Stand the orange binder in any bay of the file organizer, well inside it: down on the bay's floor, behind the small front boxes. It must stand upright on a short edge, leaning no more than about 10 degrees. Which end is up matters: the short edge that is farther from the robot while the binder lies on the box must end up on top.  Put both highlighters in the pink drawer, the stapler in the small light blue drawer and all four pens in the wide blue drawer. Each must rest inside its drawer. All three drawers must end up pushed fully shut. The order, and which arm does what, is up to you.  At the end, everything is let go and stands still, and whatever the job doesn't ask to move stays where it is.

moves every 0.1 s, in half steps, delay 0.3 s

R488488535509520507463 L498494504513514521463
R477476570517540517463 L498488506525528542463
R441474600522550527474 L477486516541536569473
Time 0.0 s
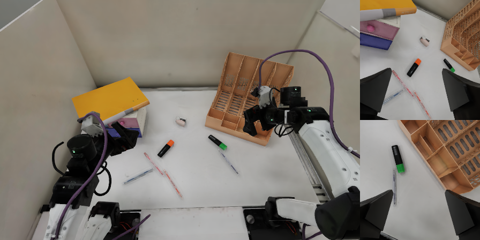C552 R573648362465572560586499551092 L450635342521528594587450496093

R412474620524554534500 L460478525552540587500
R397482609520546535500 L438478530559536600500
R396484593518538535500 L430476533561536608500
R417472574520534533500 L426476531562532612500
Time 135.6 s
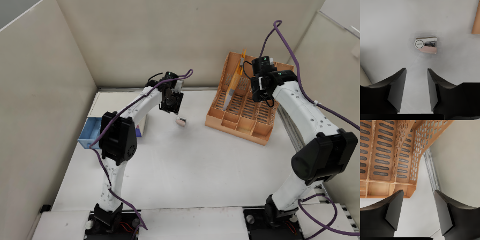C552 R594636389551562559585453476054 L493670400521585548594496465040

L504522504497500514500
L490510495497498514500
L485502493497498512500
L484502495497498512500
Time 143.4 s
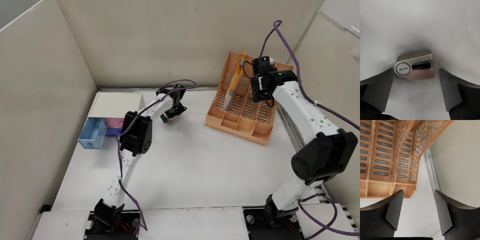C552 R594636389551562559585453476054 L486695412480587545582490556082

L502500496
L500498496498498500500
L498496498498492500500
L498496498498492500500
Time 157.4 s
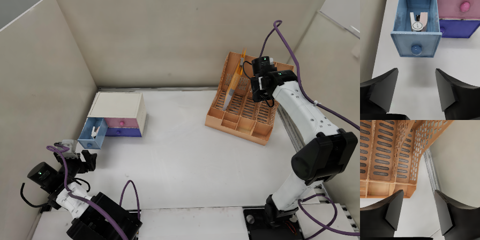C552 R594636389551562559585453476055 L402668339500528596600501500069

hold
hold
hold
L480490523502490504471
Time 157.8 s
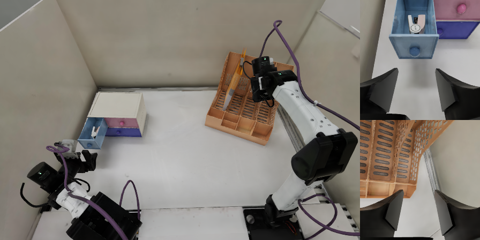C552 R594636389551562559585453476055 L403667339502527596600501498069

L463478549504480506471
L466480566504482506479
L475484572502486504500
L477482568502488504500
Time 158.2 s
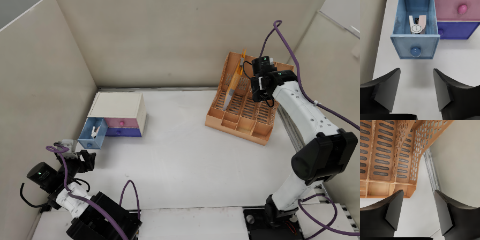C552 R594636389551562559585453476055 L402667340500526597600503499051

L475474568504488506500
L475464572507490510500
L475464574509490509500
L477464574509490507500
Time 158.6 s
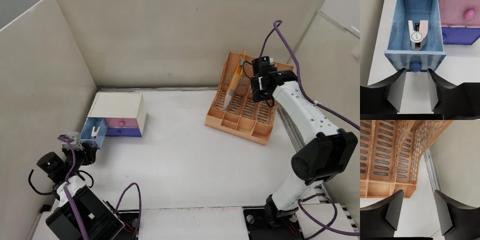C552 R594636389551562559585453476055 L402670348500529596600500500041

L477464574509490507500
L479464576509490507500
L479464578509490507500
L481466577508490505500
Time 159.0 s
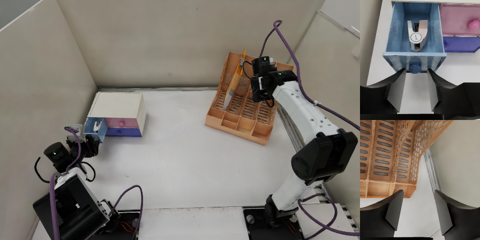C552 R594636389551562559585453476055 L403671358501530595600500499041

L481466577508492505500
L483466573508492505500
L485466569508492505500
L486466565508492505500
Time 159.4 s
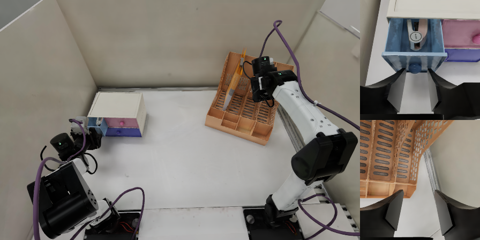C552 R594636389551562559585453476055 L403671367501531595600500499041

L488466563508494505500
L489466549508496505500
L490468537510496505500
L490468525510494505500
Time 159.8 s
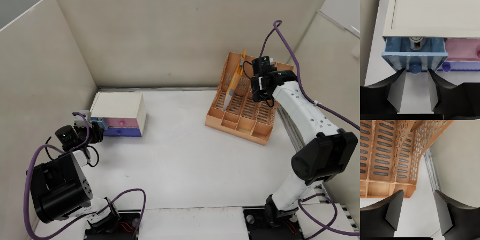C552 R594636389551562559585453476055 L403671374502532595600500498041

L492468523510494505500
L492468523508494505500
L491470521508496505500
L491470519508496503500
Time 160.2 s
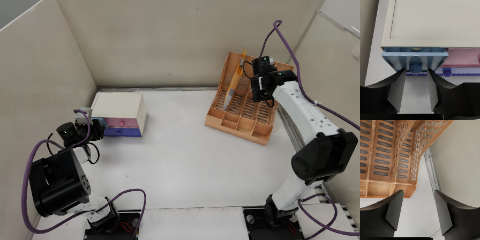C552 R594636389551562559585453476055 L403671377502532595600500498041

L491476515506496504500
L495488508
L498496504
hold
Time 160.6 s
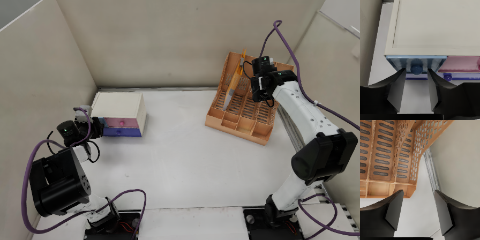C552 R594636389551562559585453476055 L402668379500529596600502499041

hold
L514514467494510494500
L528530434487518491500
L540520383483520483500
